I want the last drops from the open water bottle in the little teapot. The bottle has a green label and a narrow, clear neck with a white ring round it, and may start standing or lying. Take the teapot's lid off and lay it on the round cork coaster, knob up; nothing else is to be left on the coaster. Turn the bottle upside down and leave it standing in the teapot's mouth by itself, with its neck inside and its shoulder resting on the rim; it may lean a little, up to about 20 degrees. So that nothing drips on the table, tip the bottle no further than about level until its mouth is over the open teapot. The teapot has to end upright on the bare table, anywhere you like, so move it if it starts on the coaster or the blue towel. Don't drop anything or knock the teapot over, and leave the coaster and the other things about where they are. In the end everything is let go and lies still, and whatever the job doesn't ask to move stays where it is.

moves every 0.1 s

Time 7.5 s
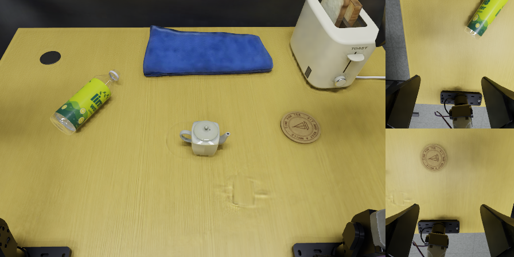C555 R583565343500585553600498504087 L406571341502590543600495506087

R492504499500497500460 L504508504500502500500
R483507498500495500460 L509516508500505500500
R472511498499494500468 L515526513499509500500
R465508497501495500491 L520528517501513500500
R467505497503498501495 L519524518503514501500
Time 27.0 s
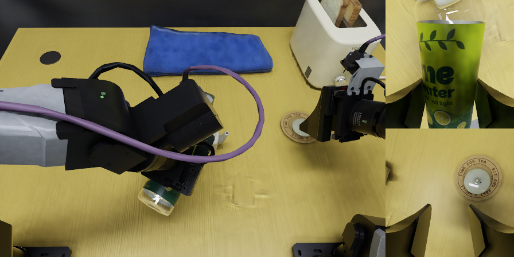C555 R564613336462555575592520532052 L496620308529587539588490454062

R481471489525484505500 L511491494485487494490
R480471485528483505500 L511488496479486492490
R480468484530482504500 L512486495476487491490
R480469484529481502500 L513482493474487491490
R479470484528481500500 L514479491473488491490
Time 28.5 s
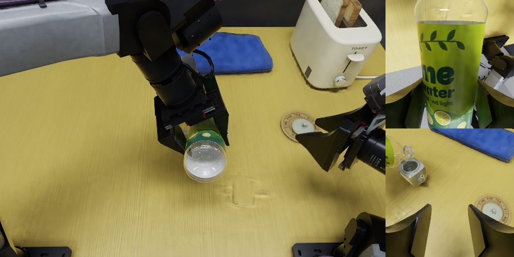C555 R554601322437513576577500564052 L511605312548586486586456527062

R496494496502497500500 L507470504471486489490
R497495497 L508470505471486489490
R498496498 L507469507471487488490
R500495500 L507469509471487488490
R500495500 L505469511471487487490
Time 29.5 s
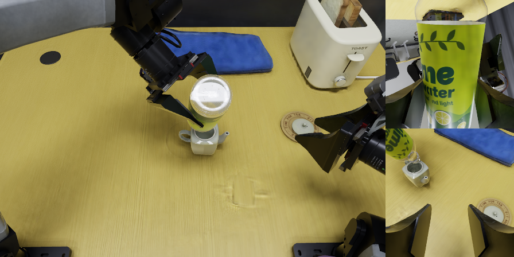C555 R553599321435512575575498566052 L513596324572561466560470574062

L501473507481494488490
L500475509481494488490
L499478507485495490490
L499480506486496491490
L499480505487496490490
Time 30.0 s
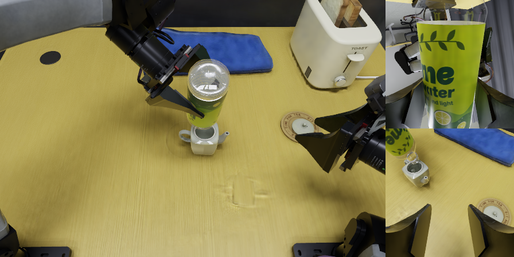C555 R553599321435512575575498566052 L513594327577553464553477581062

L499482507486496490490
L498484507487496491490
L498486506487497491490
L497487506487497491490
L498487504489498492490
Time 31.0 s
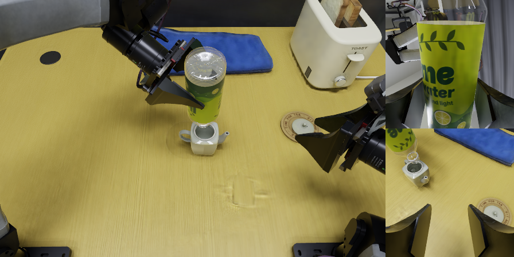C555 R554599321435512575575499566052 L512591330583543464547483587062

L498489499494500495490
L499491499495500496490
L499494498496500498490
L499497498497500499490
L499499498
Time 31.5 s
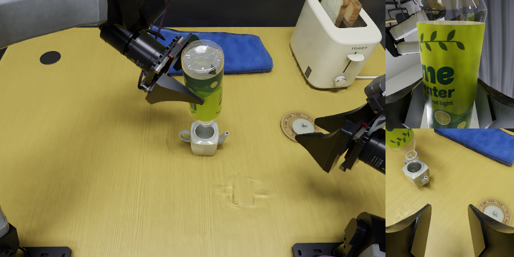C555 R554599321435512575575499566052 L512588330585538462546484587062

hold
hold
hold
L500503499
L500504499
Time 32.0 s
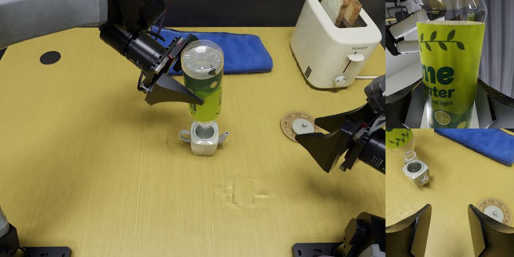C555 R554599321435512575575499566052 L512589330584537462546486588062

L500506499499500501490
L501507499
L502509501500501501490
L503512502499501501490
L504512504
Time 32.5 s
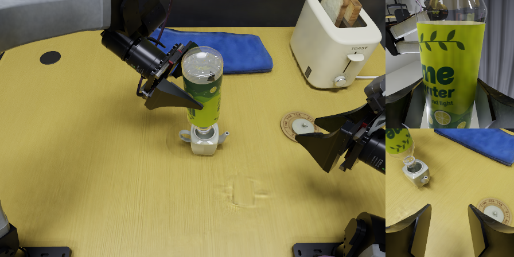C555 R554599321435512575575499566052 L512592329584538460546491588062

L504511504500501501490
L504509504500501501490
L504509505
L504508505501501500490
L505507505501501500490
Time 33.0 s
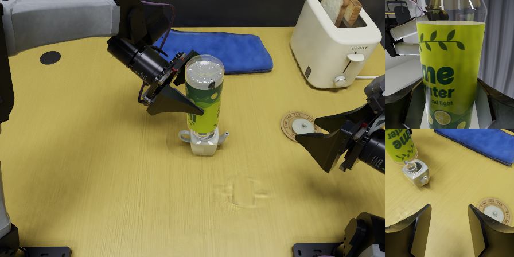C555 R554599321435512575575499566052 L513598330583538458546496588062

L505506505
L505507506502501500490
L505506506502501500490
L505506506
L505502505503501499490
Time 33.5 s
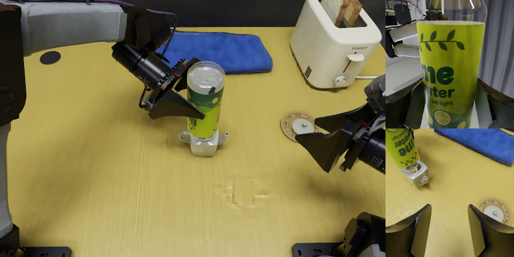C555 R554599321435512575575499566052 L513602331582538457546501589062

L505502505503501499490
L505503505503501499490
L504502505503501499490
L504502505503501499490
L504502505503501499490
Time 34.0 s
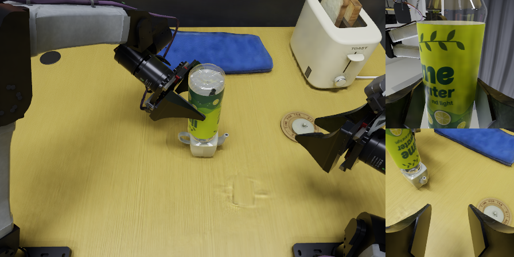C555 R554599321435512575575499566052 L513604332581538456546502589062

L504502504503501499490
L504502504503501500490
L504501504503501499490
L503500503504501499490
L503499503504501499490
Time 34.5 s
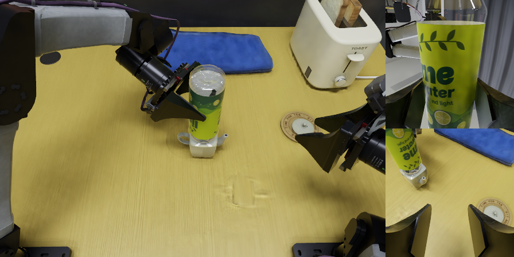C555 R554599321435512575575499566052 L514605332581538456546503589062

L503499503504501499490
L503499503504501499490
L503499503504501499490
L502499502504501500490
L501500501503501500490
hold
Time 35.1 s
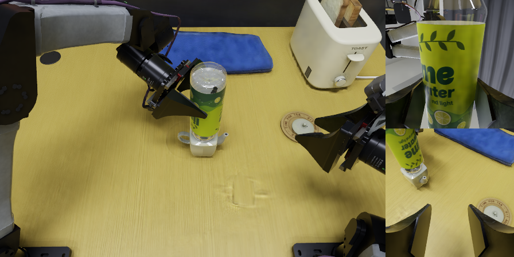C555 R554599321435512575575499566052 L514604333582538456547501588062

L500503499
L500503499
L500503500
L500503500
L500502500
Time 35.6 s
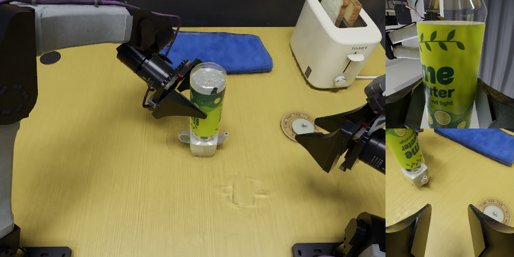C555 R554599321435512575575499566052 L514604333582538457547500588062

hold
hold
hold
hold
L500500500500500500526
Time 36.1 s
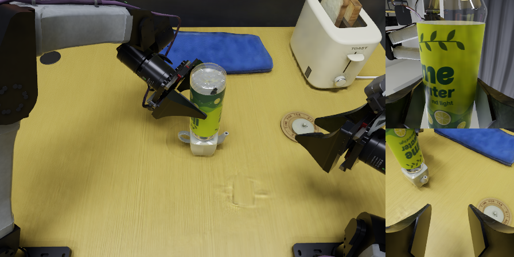C555 R554599321435512575575499566052 L514604333581539457547500588062

L500500500500500500526
L500500500500500500523
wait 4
L497497502500499500500
L494494504500498500500
L490489506500497500500
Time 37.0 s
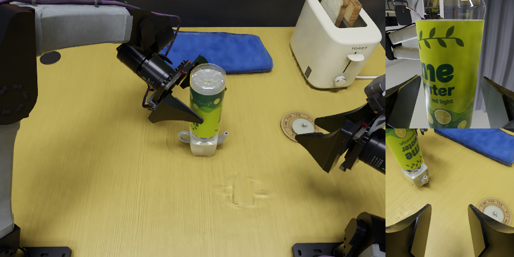C555 R554599321435512575575499566052 L514605333581539457547500588086

L486484508500495500500
L477475511500493500500
L471466511500491500500
L468458507500490500500
L467454504501491500500
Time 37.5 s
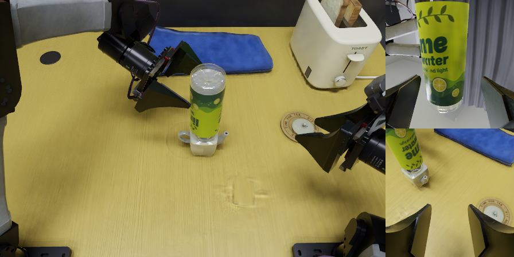C555 R554599321435512575575499566052 L506599340586539465538499593086

L472461498500492500500
L476471496498494501500
L484481493497496501500
L489488491496498501500
L493490491497499501500
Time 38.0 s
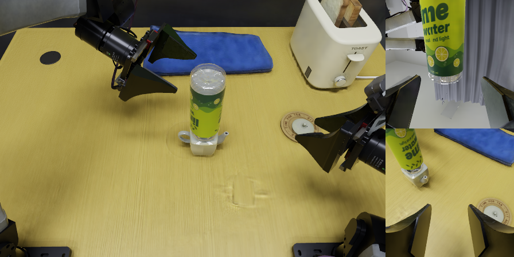C555 R554599321435512575575499566052 L501592342588539471532498595086

L494490491
L494490491
L494490492
L495491493
L496493495
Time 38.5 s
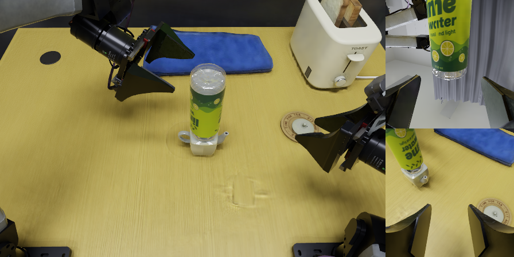C555 R554599321435512575575499566052 L500590340587539471532499595086

L498497497
hold
hold
hold
hold
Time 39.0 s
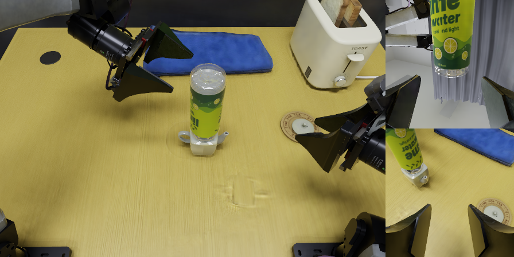C555 R554599321435512575575499566052 L499589340587539471532500595086

hold
hold
hold
hold
hold
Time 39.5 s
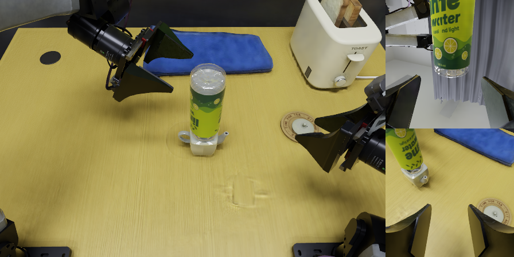C555 R554599321435512575575499566052 L499589340587539471532500595086

hold
hold
hold
hold
hold
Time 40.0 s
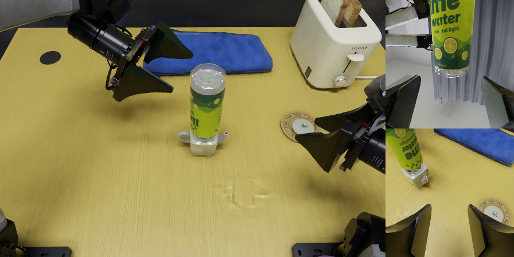C555 R554599321435512575575499566052 L499589340587539471532500595086

done
